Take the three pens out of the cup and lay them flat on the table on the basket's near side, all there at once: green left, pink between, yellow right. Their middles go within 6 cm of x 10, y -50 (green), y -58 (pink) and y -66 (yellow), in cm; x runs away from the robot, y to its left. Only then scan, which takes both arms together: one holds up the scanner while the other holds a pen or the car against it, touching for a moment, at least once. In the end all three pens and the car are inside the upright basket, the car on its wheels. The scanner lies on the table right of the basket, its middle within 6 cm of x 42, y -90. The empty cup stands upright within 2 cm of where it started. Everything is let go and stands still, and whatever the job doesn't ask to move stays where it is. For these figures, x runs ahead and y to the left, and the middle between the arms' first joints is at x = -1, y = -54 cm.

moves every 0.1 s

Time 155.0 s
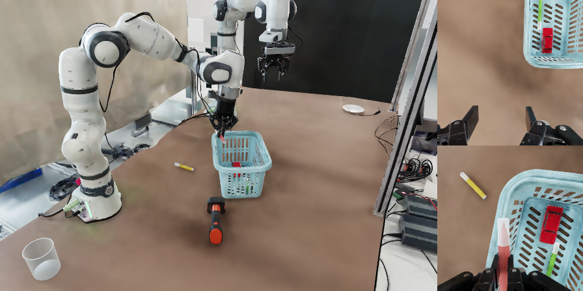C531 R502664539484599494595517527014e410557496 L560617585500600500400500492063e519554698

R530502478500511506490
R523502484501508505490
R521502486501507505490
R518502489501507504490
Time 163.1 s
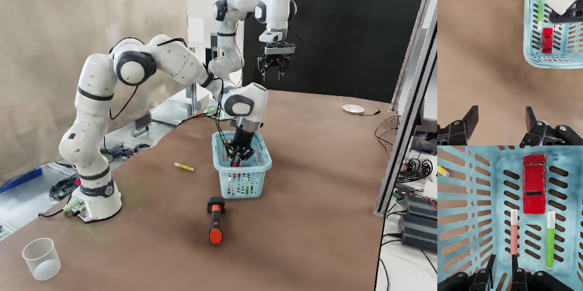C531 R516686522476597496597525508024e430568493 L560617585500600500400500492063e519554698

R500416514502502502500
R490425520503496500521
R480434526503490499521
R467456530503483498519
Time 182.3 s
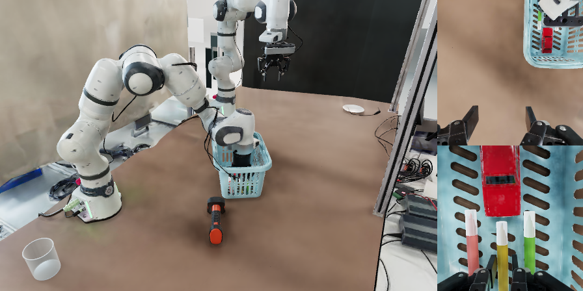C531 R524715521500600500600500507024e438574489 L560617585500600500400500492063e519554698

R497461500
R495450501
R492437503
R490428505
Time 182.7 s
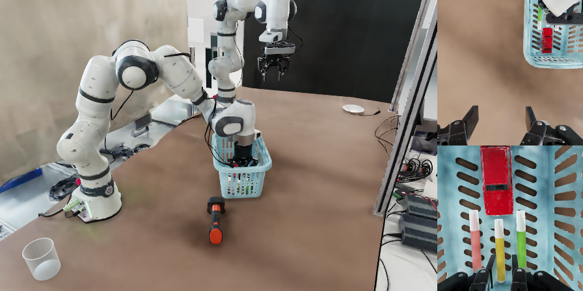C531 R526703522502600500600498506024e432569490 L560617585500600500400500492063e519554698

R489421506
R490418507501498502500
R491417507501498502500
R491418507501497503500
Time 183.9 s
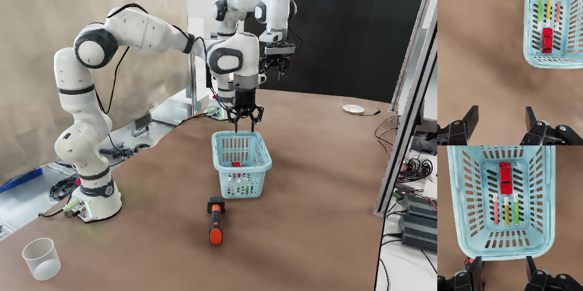C531 R525641509502600498600498505060e406555490 L560617585500600500400500492063e519554698

R494462478503497502500
R493468484503497503500
R493479492503497503500
R494487498503497503500
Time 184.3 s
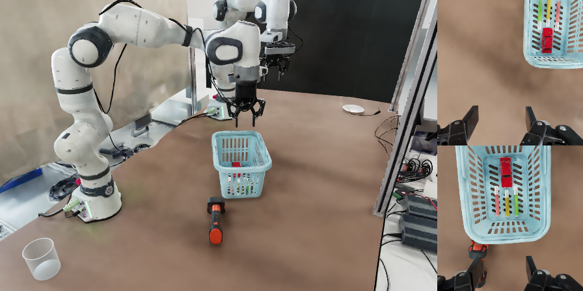C531 R524633503502600498600498505060e404555490 L560617585500600500400500492063e519554698

R494493501503497503500
R494495503503497503500
R495495503503497502500
R495495503503497502500
R495495503503497502500
R495495503503497502500
R495495503503497502500
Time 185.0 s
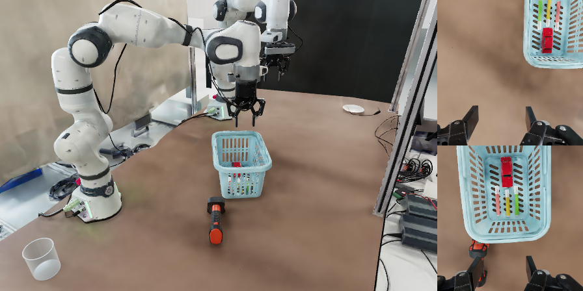C531 R524632503502600498600498505060e404555490 L560617585500600500400500492063e519554698

R495495503503497502500
R496495502502498502500
R497496501
R498497501
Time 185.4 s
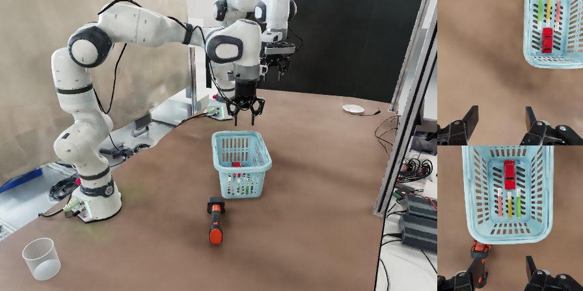C531 R523631503500600500600500507060e404555489 L560617585500600500400500492063e519554698

R498499502
R499499502
hold
hold
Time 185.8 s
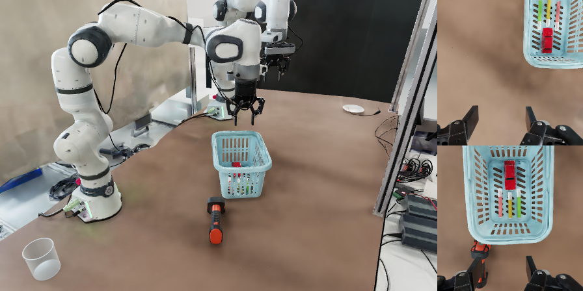C531 R523631504500600500600500507060e404555489 L560617585500600500400500492063e519554698

hold
hold
hold
hold
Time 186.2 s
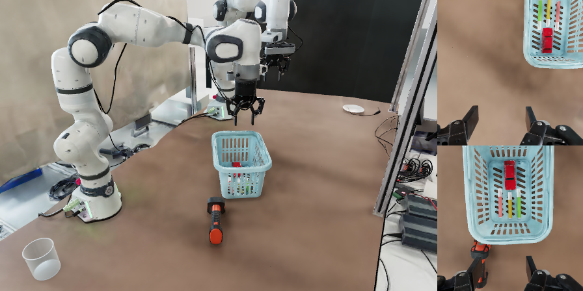C531 R523631504500600500600500507060e404555489 L560617585500600500400500492063e519554698

done
